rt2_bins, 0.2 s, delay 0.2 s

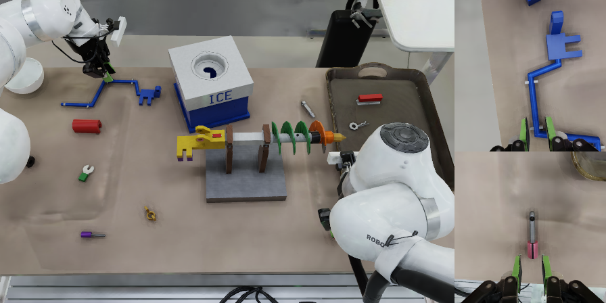R 267 -272 43, -8 1 -100, 7 -100 -2, 28. L 721 308 38, -2 -26 -97, -100 4 1, 22. Camera -13 -7 858, 51 -2 -86, -1 -100 2

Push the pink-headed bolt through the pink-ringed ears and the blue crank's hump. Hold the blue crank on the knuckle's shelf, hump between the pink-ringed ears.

0 127 128 123 128 128 128 171 128 127 123 128 128 128 187
